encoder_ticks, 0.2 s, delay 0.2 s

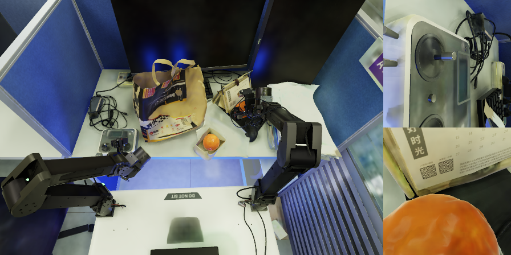R joints -4 90 56 -17 -13 -16, 408 -291 89, 60 19 -78, 28 -96 -1, 73. L joints -49 66 19 -28 -63 -146, 222 275 66, 74 49 -47, 54 -1 84, 87. Camera -193 -13 838, 56 -3 -83, -3 -100 2
2004,3072,2686,1860,1894,1866,73,1487,2796,2264,1734,1334,389,87

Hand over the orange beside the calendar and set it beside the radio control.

2016,2925,2635,1826,1825,1818,33,1431,2764,2334,1501,1355,271,87
